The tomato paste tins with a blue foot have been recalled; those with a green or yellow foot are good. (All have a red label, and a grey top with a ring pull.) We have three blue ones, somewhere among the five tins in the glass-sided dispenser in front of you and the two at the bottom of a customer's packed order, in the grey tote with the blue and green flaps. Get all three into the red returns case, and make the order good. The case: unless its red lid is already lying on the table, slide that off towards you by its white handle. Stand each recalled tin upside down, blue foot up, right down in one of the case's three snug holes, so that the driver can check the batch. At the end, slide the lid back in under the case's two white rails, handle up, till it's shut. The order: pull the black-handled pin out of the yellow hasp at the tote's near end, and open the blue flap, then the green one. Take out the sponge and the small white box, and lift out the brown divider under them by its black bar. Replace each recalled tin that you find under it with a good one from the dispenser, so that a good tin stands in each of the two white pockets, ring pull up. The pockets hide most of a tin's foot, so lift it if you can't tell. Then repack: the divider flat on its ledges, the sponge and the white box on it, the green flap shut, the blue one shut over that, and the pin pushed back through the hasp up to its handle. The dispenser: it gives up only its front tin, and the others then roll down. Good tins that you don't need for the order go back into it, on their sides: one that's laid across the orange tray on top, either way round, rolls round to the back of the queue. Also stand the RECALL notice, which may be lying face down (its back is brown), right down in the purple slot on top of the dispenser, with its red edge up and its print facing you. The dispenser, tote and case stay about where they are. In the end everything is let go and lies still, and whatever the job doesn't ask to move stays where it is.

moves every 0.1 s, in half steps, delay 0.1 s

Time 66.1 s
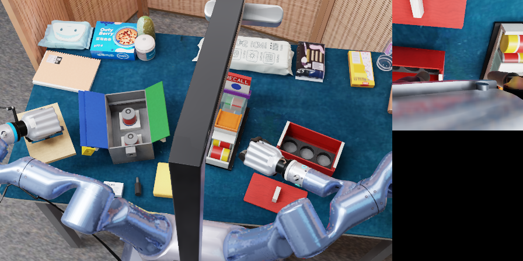C561 R547825408512591540404500529077e613739354 L385824425485599507590511542013e383742368

L504548481501488496492
L510556487505486495492
L518568480503486494492
L518566484503486494492
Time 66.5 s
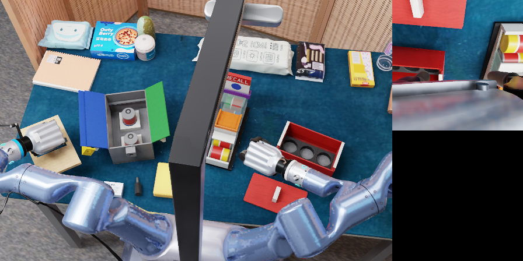C561 R547825408512591540404500529077e613739354 L386836421487599508586507550013e382749364

L521564487503486494492
L522568485503486494492
L513540490503490496492
L509542491502492498492
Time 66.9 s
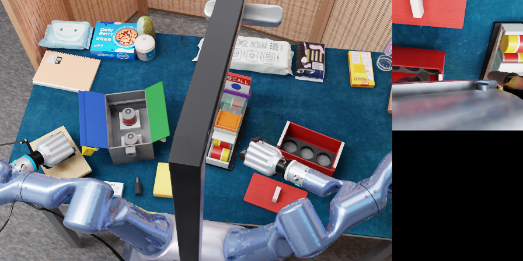C561 R547825408512591540404500529077e613739354 L390849418491599509582503557013e382759361

L510552497504490498492
L513556490501492496492
L500540496504494500492
L496532500
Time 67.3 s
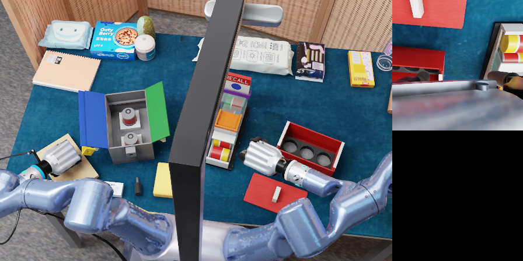C561 R547825408512591540404500529077e613739354 L393859417493599510579500561013e383768359

L496518500502498500523
L494504503500498500523
L494500501500498502514
L496500500500500502505
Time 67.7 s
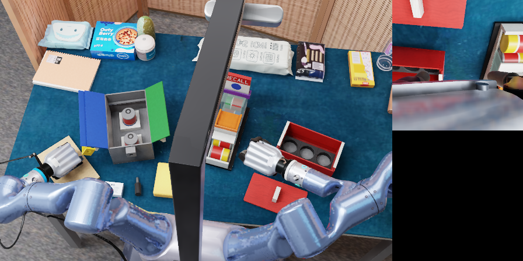C561 R547825408512591540404500529077e613739354 L393862417492599510578499562023e385773358

hold
hold
hold
L500486500
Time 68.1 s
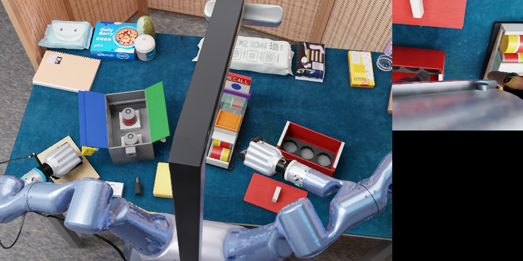C561 R547825408512591540404500529077e613739354 L392862417492599510578500562024e385772358

L500472500
L500460500
L504458500
L504474500
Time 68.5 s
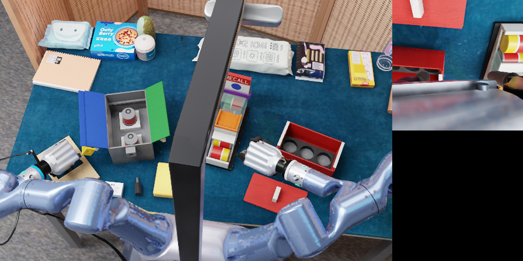C561 R547825408512591540404500529077e613739354 L392856417491599511578500562024e383767358

L504492498
hold
hold
hold
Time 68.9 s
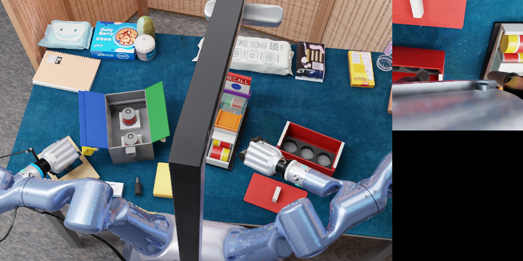C561 R547825408512591540404500529077e613739354 L393854417492599511578499562024e382762358

L489458495505490495534
L481416492509482489534
L492400501512480486519
L511406511515482488506
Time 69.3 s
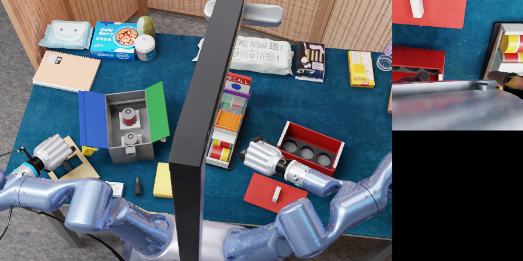C561 R547825408512591540404500529077e613739354 L390843416494599514573494568054e380755356

L531410524515484488500
L544414533515486490500
L562426545515488492500
L571436552515490492500
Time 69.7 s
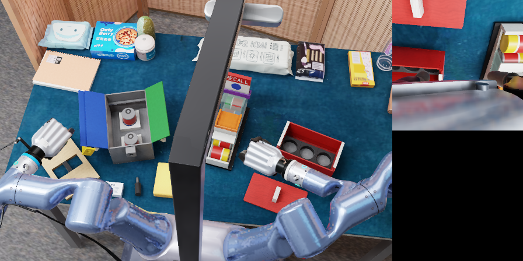C561 R547825408512591540404500529077e613739354 L395825422497597525565483574055e379743354

L573454552511492493500
L566468546507492495500
L555480538505494495500
L557490539503496496500
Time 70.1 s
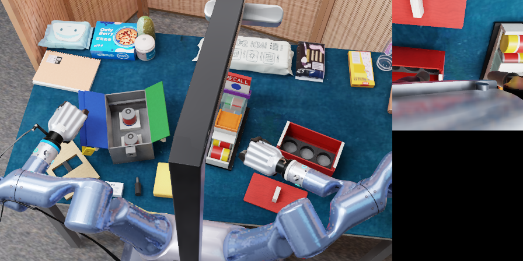C561 R547825408512591540404500529077e613739354 L407817432497594533559475577055e380740356

L560500543502494498500
L559500539502494498500
L557508537500494496500
L557518539498494498500
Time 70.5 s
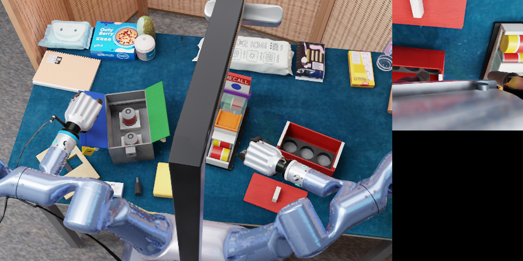C561 R547825408512591540404500529077e613739354 L416817440495594534555474579055e380744360

L561522541498496498500
L561526541496496499500
L557530541496496499500
L557528537496496499500
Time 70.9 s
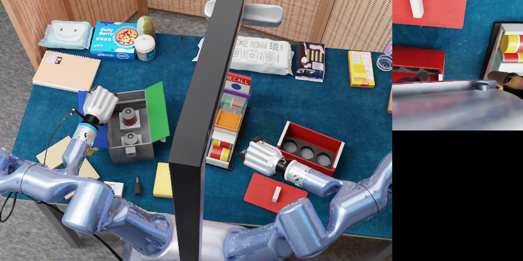C561 R547825408512591540404500529077e613739354 L427822448493595532552476582055e383753368

L538520528
L531516524500496498500
L525516525498496500500
L527512523498496500500
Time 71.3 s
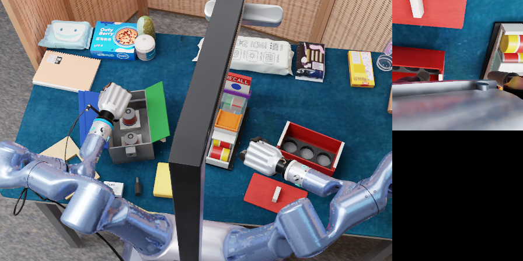C561 R547825408512591540404500529077e613739354 L435827453492595529550478584055e387760374

L521510520
L518510514
L510508513
L507506511500498500500
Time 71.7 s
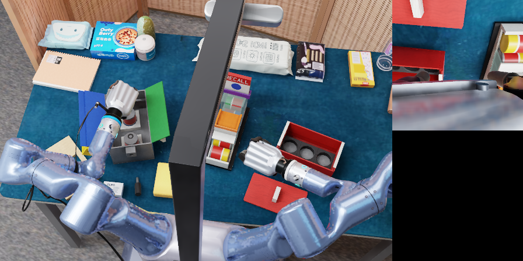C561 R547825408512591540404500529077e613739354 L439830456492596528549479585055e391764378

L507504511
L509504509500498500500
L509506509
L507504509
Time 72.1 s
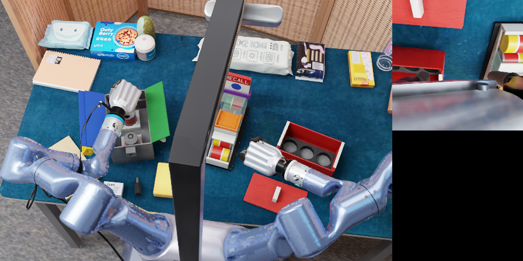C561 R547825408512591540404500529077e613739354 L441831458491596528548480585055e392765380

L503500506
hold
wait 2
L498526502
L498552502
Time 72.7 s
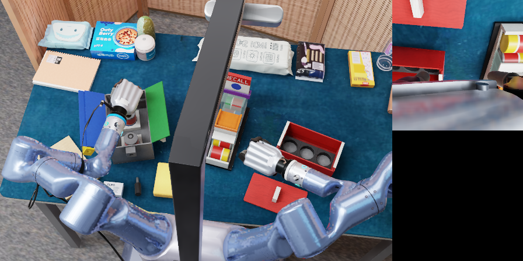C561 R547825408512591540404500529077e613739354 L442832459492596528548479585055e394767380

L496568499
L492568499499498504500
L494558499
L494548499
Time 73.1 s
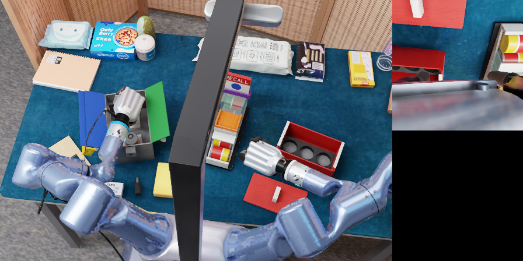C561 R547825408512591540404500529077e613739354 L442844459491596528547479586055e397775380

L494536499
L494530499
L496518500500500500461
L498508498498500500461
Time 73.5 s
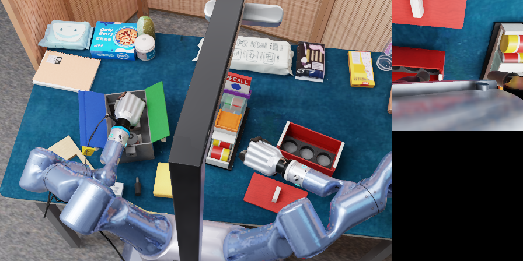C561 R547825408512591540404500529077e613739354 L442850459491596528547479586051e400780379

L498502498498500500479
L498502498498500500479
L500502498500500500479
L500488498
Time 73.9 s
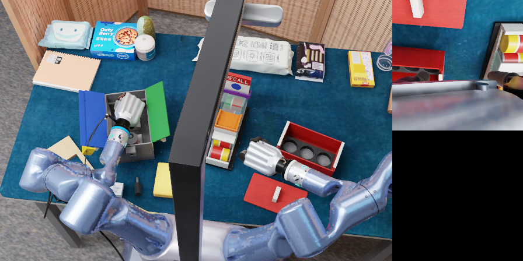C561 R547825408512591540404500529077e613739354 L442850459491596528547480586046e400779379

L500472500
L500450500
L500438500
L502422502
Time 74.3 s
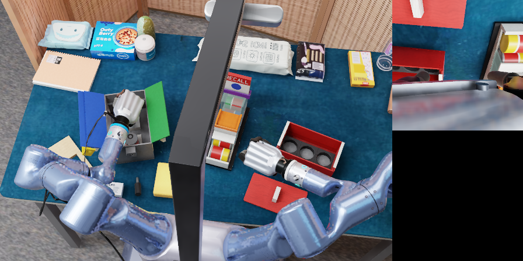C561 R547825408512591540404500529077e613739354 L441844459490596527547481586047e397775380

L506410501
L510400501
L510396499
L510436499
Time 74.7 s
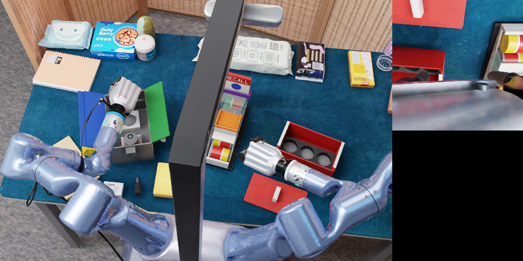C561 R547825408512591540404500529077e613739354 L440827459490596527546481586047e393763381

L510476499
L504500498
hold
hold
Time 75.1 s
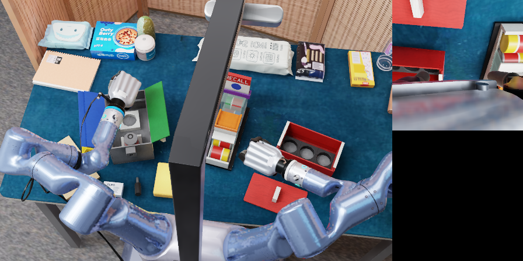C561 R547825408512591540404500529077e613740354 L441821459491596528547480586047e392757382

R497504488508494499486 L527488493492504497490
R493508479518488498486 L554474483481506492490
R492514471520486500493 L574460481480508488490
R496508480512492501500 L553470487489506491490
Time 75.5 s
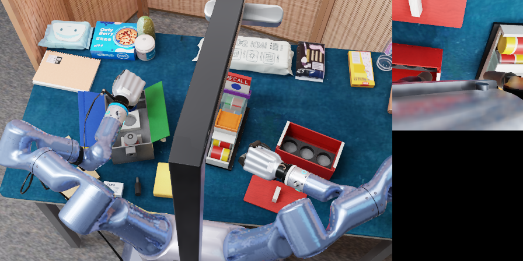C561 R547826406511587549403499524068e614743353 L447819457494598519547486587047e393752385

R494508481512492499500 L551474488489508491490
R493508479518488498500 L554474483483506490490
R492512471520486500500 L570462481480508488490
R496506482512492501500 L549472488489506493490
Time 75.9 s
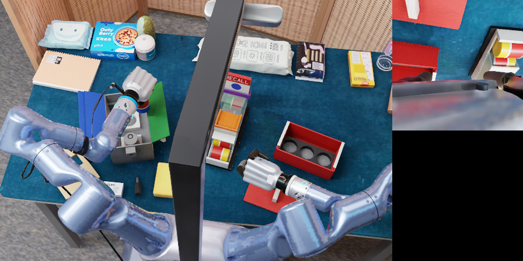C561 R545828402508580559401498516068e615749351 L457814453501600507549494587047e397743389

R494508481512490501500 L551476486489508493490
R491508477520488500500 L558482477481506490490
R490512469520486498500 L568474478482508488490
R489510473522486499500 L567482474480508488490
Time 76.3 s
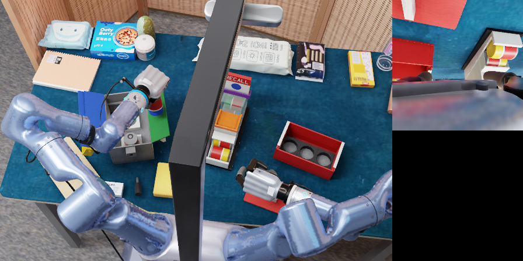C561 R544830398503572569400497508068e616756349 L468810450507600495552501585047e402734392

R487510475524484499500 L567492468478508489490
R485510476520486500500 L559492473483506490490
R483510480520486498500 L553502469483506492490
R481510480522484497500 L554510465479506493490
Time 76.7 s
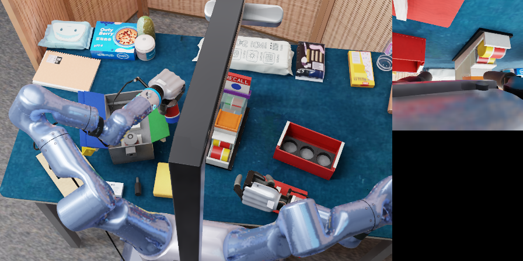C561 R541831393496560580400498497068e615763348 L480810443513597479556510582047e408728394

R482510482520486500500 L552514463479506493490
R478508487518486500500 L548520464481504492490
R476508489520486500500 L543530458481502492490
R475506491522486499500 L545534454481504492490
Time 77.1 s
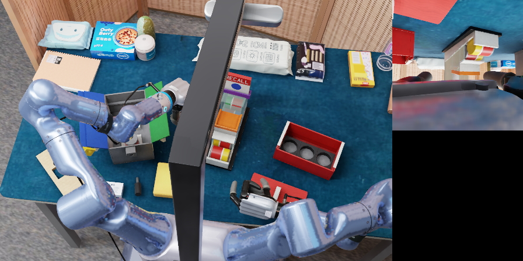C561 R537834390488548587401500487068e613770348 L490813435518592465560518578047e413727397

R473506493522486499500 L543536454481504492490
R471506495522486497500 L541536457479504493490
R471506495522484497500 L541538455479504493490
R481504496514490500500 L527524473487502496490
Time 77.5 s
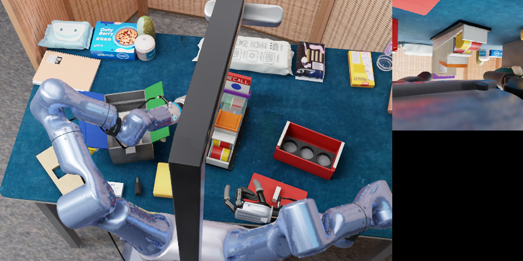C561 R532835389480534592403505477068e609776350 L499821425521585451563526573047e417732400

R480502498514490500500 L527524473487502496490
R474504499518488498500 L534530466483502494490
R471506497520486498500 L539536455481504494490
R482504498514490500500 L525524473487502496490
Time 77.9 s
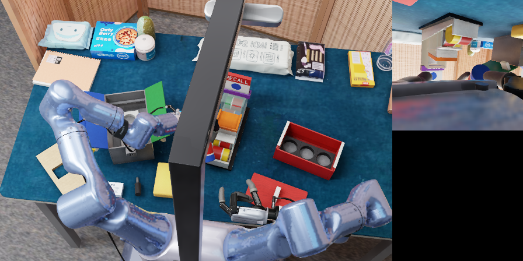C561 R528836388473524593405509470068e606780352 L505826417523578442566531568047e420737403

R484502498510492501500 L520520479490500497490
R484500498510494499500 L520520479490500497490
R484500498510494499500 L521520477490502497490
R488502499510494499500 L516514484492502497490
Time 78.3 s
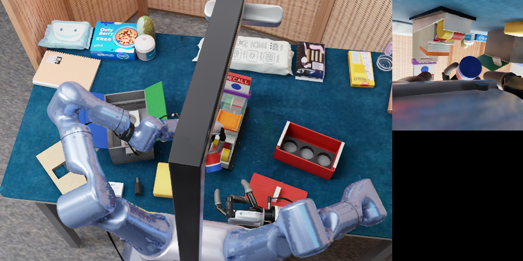C561 R524837388468517593407512466068e604783353 L510831412524573436567535565047e423742405

R490502501508494501500 L513512488494500497490
R492500501506496501500 L511510489
R492500499 L509510491496500499490
R494500499504496500500 L507508493
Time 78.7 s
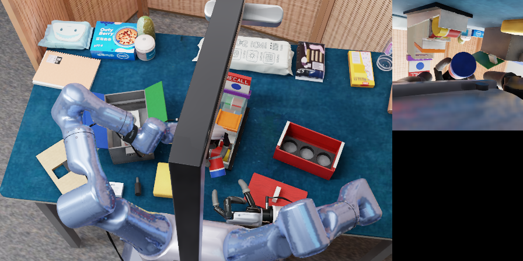C561 R523837388465512593408514464068e602784354 L513833409525570433569536563047e425744405

R494502501506496499500 L507508493496500499490
R494500501506496499500 L507508491
R494498499 L505506495496500499490
R496498500
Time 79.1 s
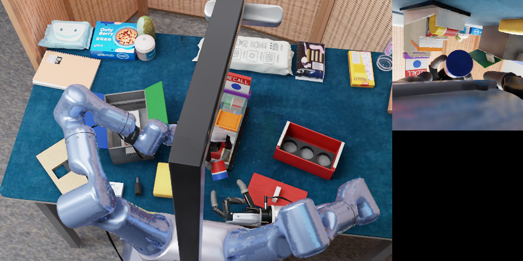C561 R522838387463510593409515462068e601785355 L514834408525568431569537562047e426746406

hold
hold
hold
R492502519
R488504532
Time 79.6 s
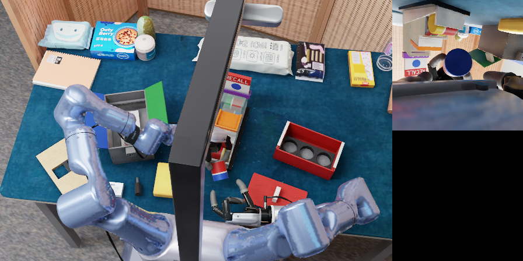C561 R521838388463510592409516462068e600785356 L514835408526567430569538562047e426746406

R488502534498502500500
R493502523
R494502519
R494500517
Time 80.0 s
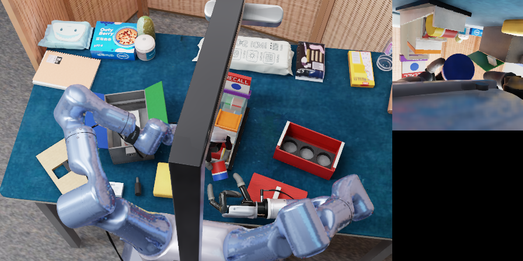C561 R519839393464511593409516462068e598786358 L514835408526567430569538562047e426746406

R494500517
R494500515
R494500515
R496500515
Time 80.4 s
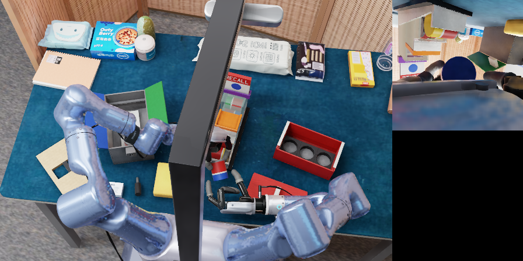C561 R518839397464511593409516462068e596787360 L514835408526567430569538562047e426746406

R496500513
R497500506500500502460
R498500502500500500460
R500500500500500500480
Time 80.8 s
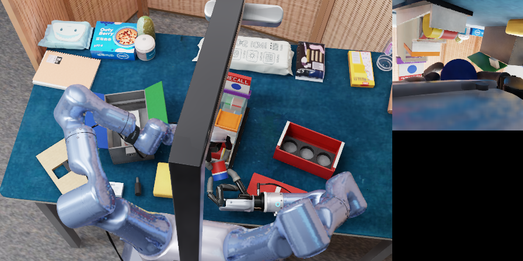C561 R517839398464510593409515462046e595787360 L514835408526567430569538562047e426746406

R502500500500500500480
R502500502500500500480
R500500502
R500500500
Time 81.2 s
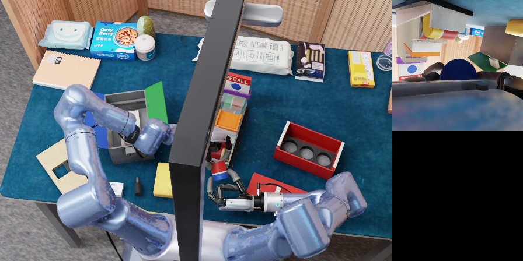C561 R517839398464510593409515462046e595787360 L514835408526567430569538562047e426746406

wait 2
L500500500500500500523
L500500500500500500523
L500500500500500500516
L500500500500500500506
